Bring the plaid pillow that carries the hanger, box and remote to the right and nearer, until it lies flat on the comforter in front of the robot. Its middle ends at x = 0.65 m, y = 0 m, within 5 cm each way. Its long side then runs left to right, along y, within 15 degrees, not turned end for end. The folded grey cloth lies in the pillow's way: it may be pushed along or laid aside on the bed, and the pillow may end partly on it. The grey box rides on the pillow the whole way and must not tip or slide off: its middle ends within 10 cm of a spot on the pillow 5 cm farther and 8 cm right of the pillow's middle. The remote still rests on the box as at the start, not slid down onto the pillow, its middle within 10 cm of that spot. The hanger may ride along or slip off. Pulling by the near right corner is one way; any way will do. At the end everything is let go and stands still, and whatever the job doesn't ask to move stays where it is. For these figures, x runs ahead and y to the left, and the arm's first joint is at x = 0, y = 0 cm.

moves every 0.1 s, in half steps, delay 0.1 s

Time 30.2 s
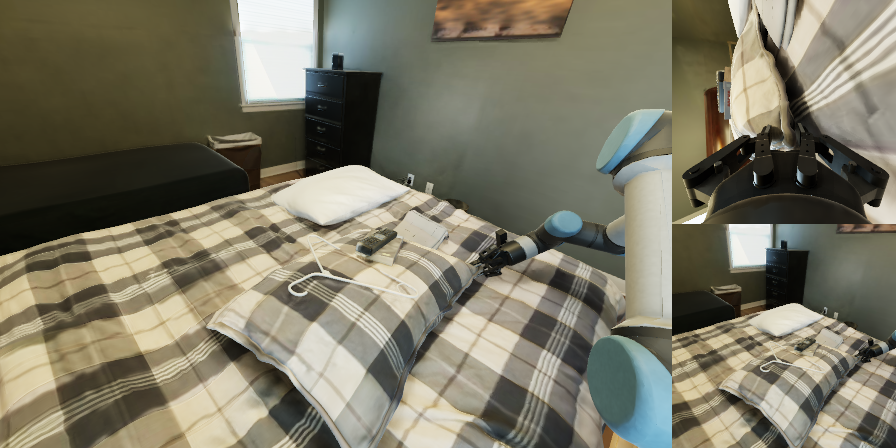C531 R622651429411544486544590506036

R530496479501508498490
R528496478501508498490
R528496478501508498490
R527496480501506498490
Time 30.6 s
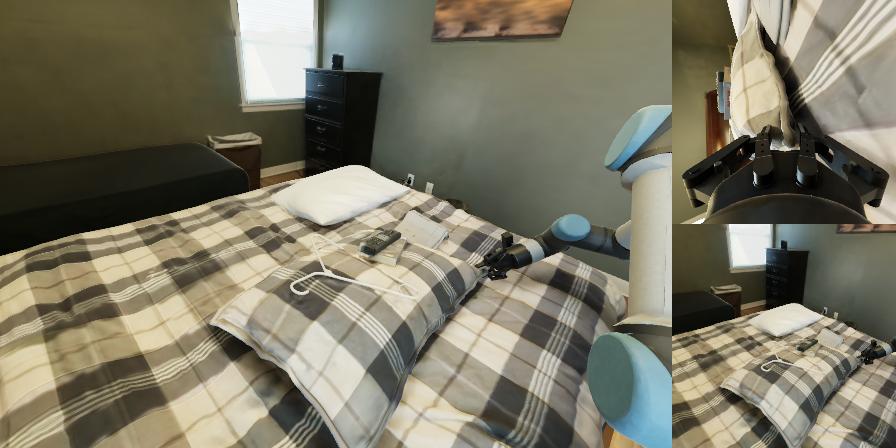C531 R624652426411544488544590505036

R526496481501506498490
R523496485
R522496486
R522496486501504498490
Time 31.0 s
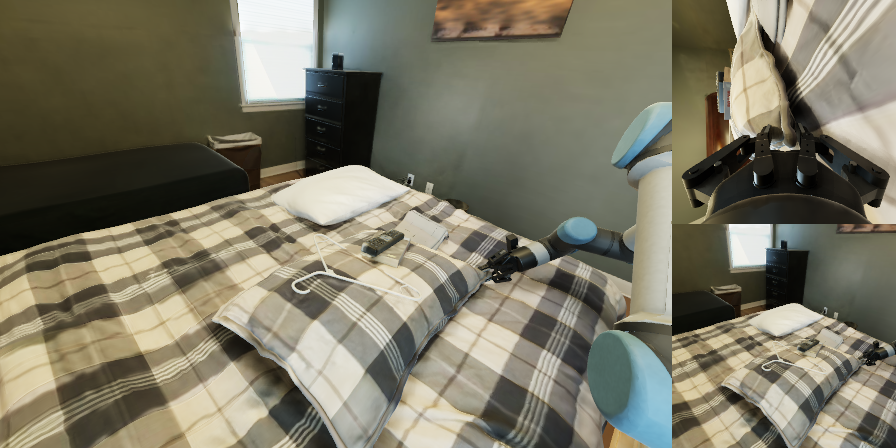C531 R626652424411544490544590504037

R519496487
R519496487503504500490
R518496488
R517496490503504500490
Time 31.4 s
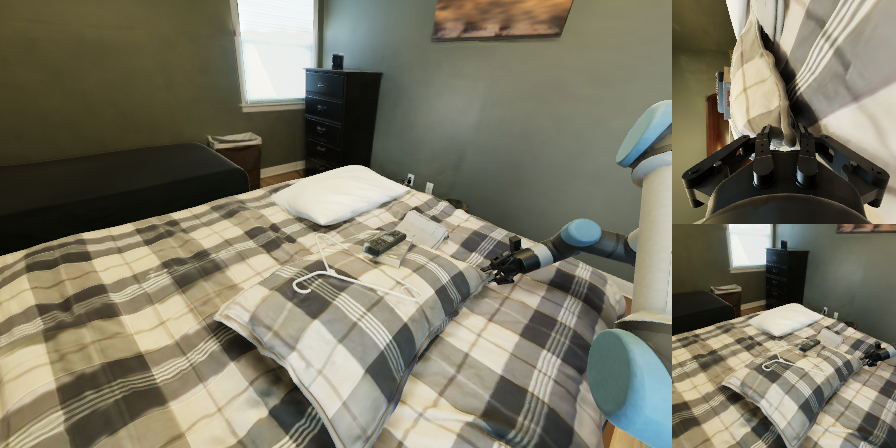C531 R627652422411544491544590503037

R516496492
R515494493
R515494493501504498490
R514494495
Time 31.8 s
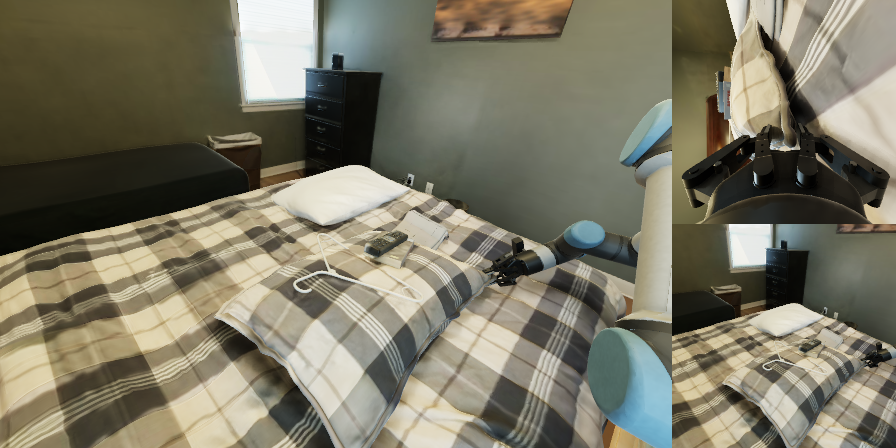C531 R628652420411544492544590503037

R514494495
R514494495
R514496495
R514496495501504498490
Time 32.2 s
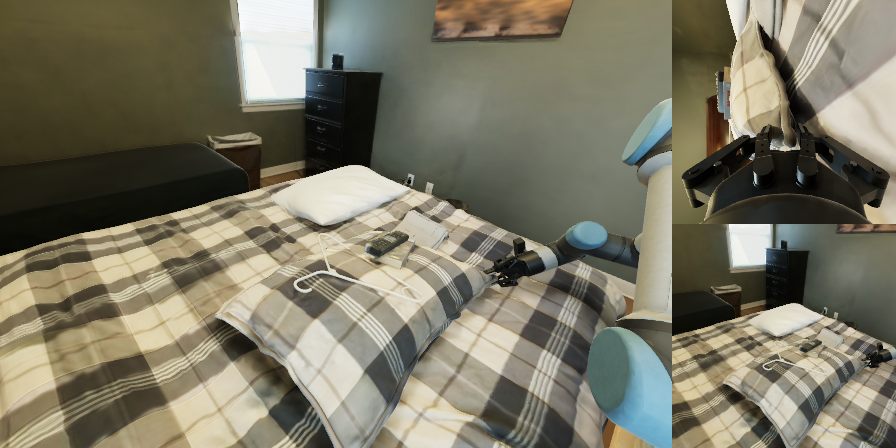C531 R629652420411544493544590502037

R514496495
R515496493
R515496493
R514496495
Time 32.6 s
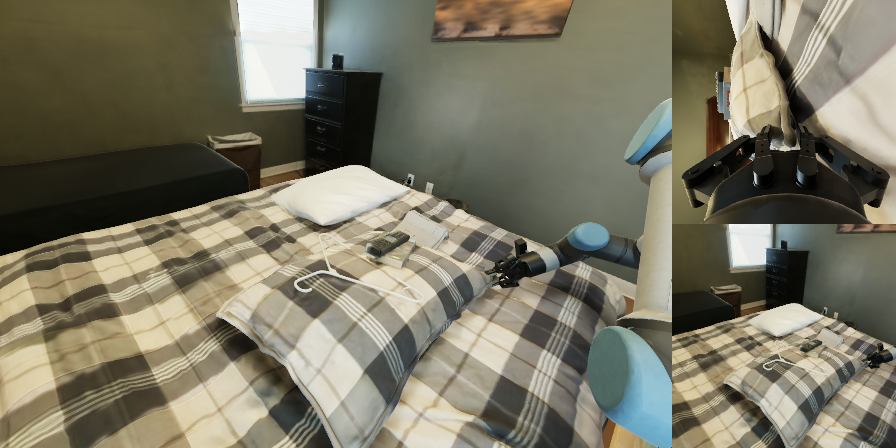C531 R629652419411544494544590502037

R512496497
R511496498
R511494498
R510494500
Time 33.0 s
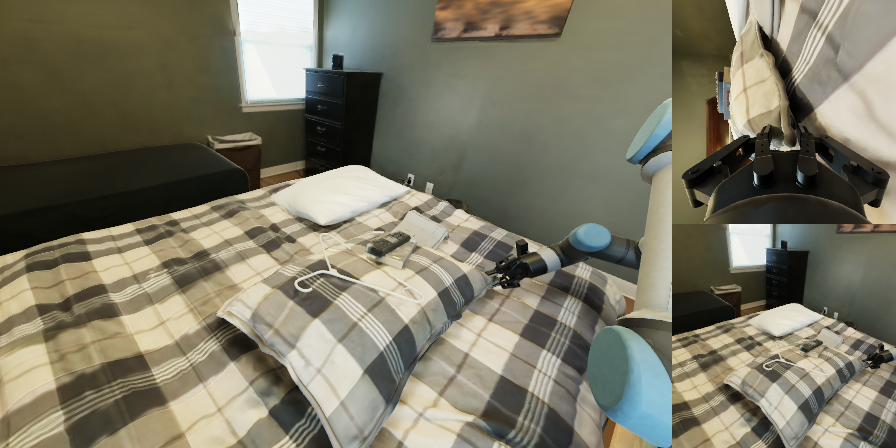C531 R630652418411544494544590502037

R510494500
R510496500
R510496500
R509496501
R512494501501502498529
R512494501501502498529
R523488502501502498529
R533484502501502498529
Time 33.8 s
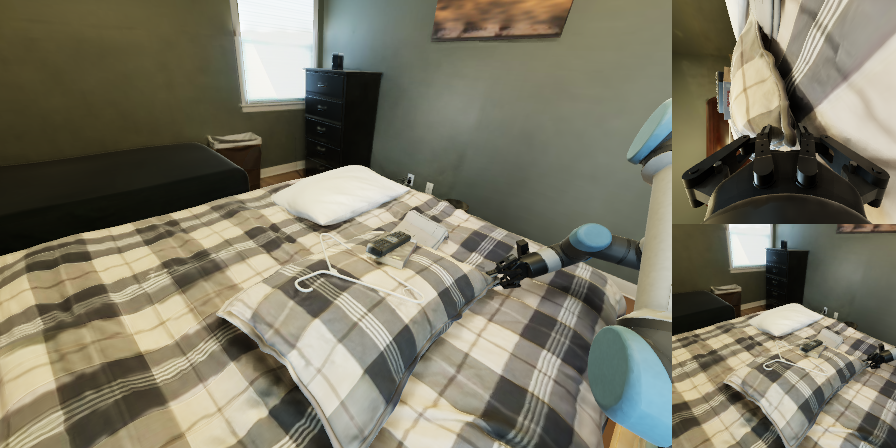C531 R630652418411544495544590502038

R542478503501500498527
R538480502501500498513
R549462503
R559446503
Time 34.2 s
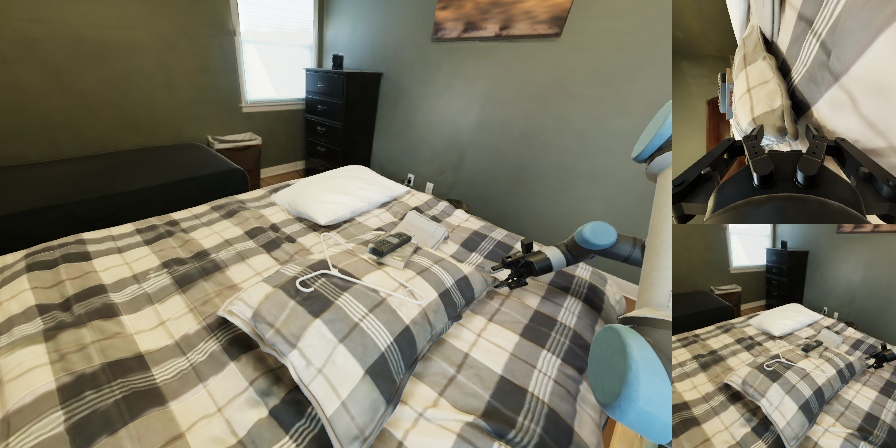C531 R634650418411545495545589502066

R563408501
R563374501
R553342501
R544320500
